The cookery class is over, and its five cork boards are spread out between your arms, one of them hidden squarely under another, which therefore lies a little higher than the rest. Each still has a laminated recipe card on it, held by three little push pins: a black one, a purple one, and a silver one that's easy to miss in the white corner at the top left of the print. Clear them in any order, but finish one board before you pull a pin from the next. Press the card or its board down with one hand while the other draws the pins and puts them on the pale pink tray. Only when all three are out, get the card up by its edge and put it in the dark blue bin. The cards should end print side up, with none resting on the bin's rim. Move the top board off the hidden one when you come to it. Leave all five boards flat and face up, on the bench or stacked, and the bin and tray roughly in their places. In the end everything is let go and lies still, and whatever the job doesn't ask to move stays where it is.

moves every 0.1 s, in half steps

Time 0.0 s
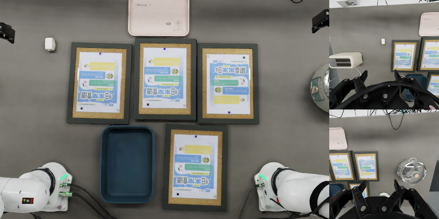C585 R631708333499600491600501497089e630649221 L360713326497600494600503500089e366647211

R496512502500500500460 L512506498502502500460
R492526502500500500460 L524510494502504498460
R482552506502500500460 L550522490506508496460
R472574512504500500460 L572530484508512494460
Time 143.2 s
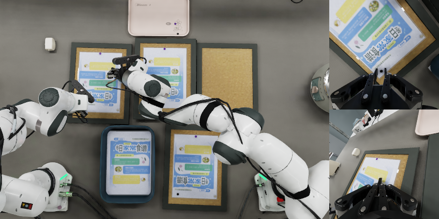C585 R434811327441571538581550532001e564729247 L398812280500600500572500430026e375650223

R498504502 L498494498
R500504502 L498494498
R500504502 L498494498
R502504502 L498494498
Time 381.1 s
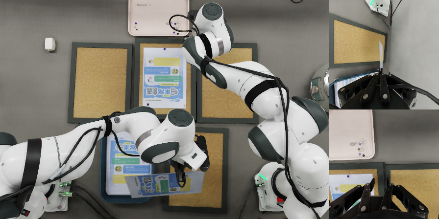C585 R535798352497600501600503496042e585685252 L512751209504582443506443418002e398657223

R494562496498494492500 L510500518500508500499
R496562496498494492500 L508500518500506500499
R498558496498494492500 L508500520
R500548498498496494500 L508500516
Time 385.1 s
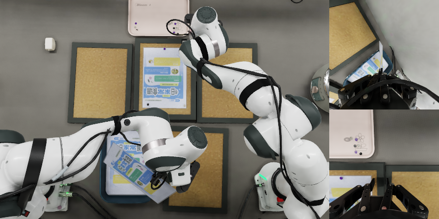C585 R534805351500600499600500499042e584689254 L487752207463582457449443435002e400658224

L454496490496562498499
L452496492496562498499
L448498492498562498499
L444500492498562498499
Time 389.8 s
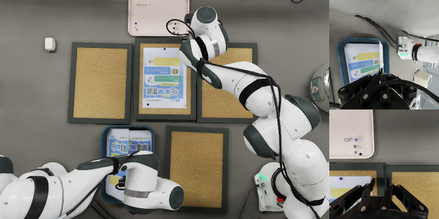C585 R534805351500600499600500499042e583689254 L457774203443582501418443502008e395652210

L502512488500494502538
L502512488500494502526
L502510488500496502514
L502510490
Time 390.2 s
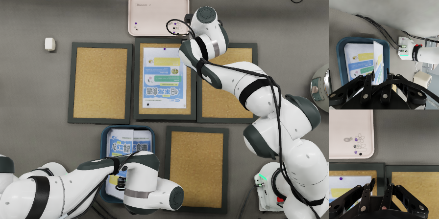C585 R534805351500600499600500499042e583689254 L456774202443582501418443500040e396652210

L504506492
L504504496
L504500500
L506496502
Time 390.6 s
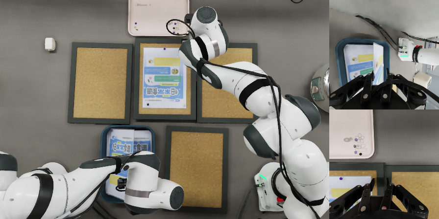C585 R534805351500600499600500499042e583689254 L456776201442582500418442500040e397653212

L506494502
L506494502
L504494502
L506504500
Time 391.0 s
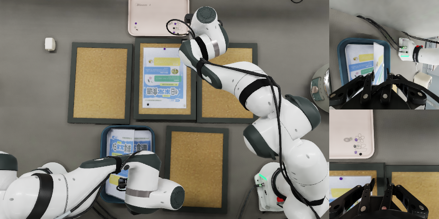C585 R534805351500600499600500499042e583689254 L457775201443582500418443500040e397653212

L510514500
L520528498
L532538496
L542550494
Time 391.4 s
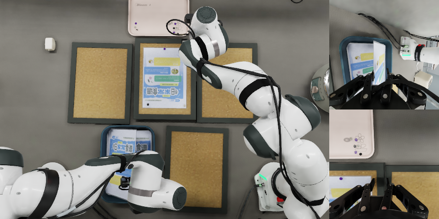C585 R534805351500600499600500499042e583689254 L460778202443582502418443499040e400655215

L546558492
L548564492
L546566492
L542566492
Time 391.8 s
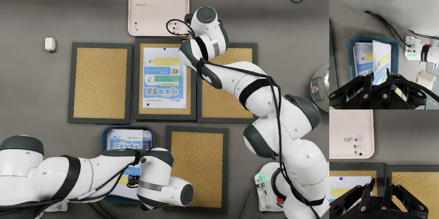C585 R534805351500600499600500499042e583689254 L466787202443582502418443500040e409662222

L540564492
L534556492
L530548492
L526534494
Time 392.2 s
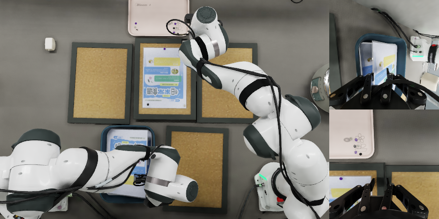C585 R534805351500600499600500499042e583689254 L470796202442582501418442500040e416669226

L524524496
L524508496
L524496498
L526484498
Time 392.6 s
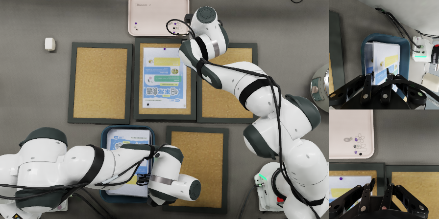C585 R534805351500600499600500499042e583689254 L473799202442582500418442500040e419672227

L524476498
L524468498
L520462498
L518462498
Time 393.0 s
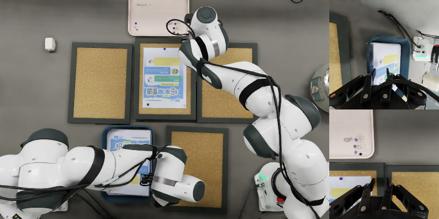C585 R534805351500600499600500499042e583689254 L477796202444583501417444499040e420672226

L516464496
L520456496
L524448494
L522448492
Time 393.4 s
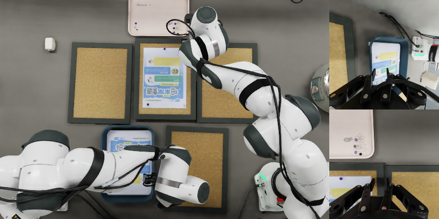C585 R534805351500600499600500499042e583689254 L481792203444583502417444498040e420672225

L520452490494500504500
L510464488494500504500
L502476486492500504500
L496484486492500504500
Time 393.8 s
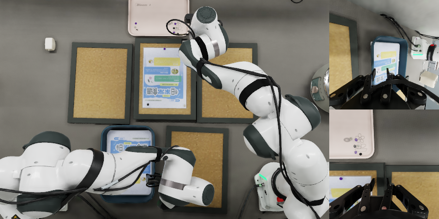C585 R534805351500600499600500499042e583689254 L483788203444583503417444498040e421672224

L492486486492500504500
L492486486492500504500
L492486486492500504500
L494486488492500504500
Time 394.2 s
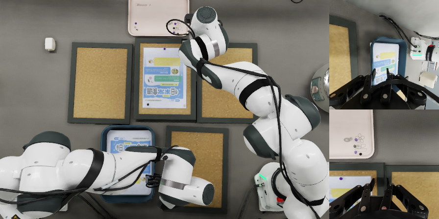C585 R534805351500600499600500499042e583689254 L483788202443582501418443498040e421672224

L496488492494500502500
L498492496
L498496498
hold
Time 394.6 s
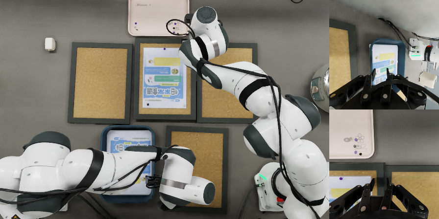C585 R534805351500600499600500499042e583689254 L483787201442582500418442500040e420672224

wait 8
L496498506502496500500
L496498510504492500500
L492498522510478498500
L490498534514468496500
L486498546518456496500
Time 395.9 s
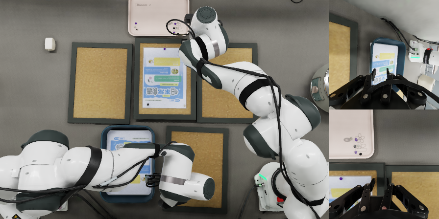C585 R534805351500600499600500499042e583689254 L483786203442582497419442493040e420672225

L484500554522450494500
L484504556524448492500
L484506554526446492500
L484506552526446492500
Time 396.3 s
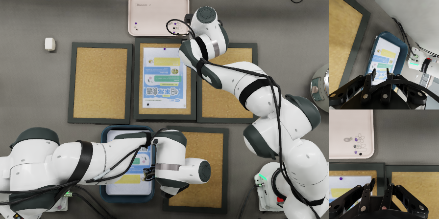C585 R534805351500600499600500499042e583689254 L480786212445583490424445465040e415669226

L484506552526446492500
L484504552526446492500
L484504554526446492500
L484504554526446492500
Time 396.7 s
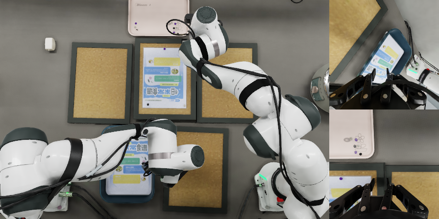C585 R534805351500600499600500499042e583689254 L479785219450585485435452441040e411665226

L484504554528446492500
L484504554528446492500
L484504552526444492500
L484504552526444492500
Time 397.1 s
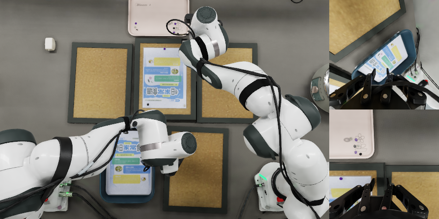C585 R534805351500600499600500499042e583689254 L477785227456588482453461421040e406662225

L484504554526444492500
L484502556526446492500
L484502554526446492500
L484502554526446492500
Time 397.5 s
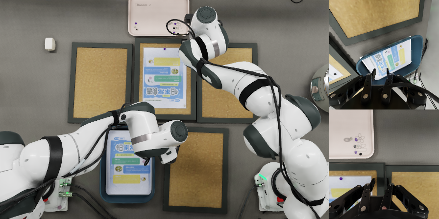C585 R534805351500600499600500499042e583689254 L475785235463591481475471408040e402659224

L484502552526446492500
L484502552526444492500
L484502552526444492500
L486502554524444492500
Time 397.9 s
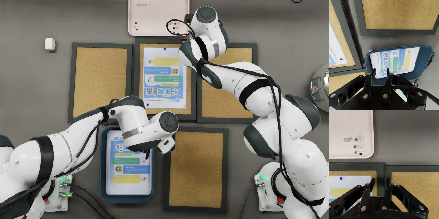C585 R534805351500600499600500499042e583689254 L473785243470594482500482402040e399656222

L486502554524446492500
L486502554524446494500
L486502552524444494500
L486502552524444494500
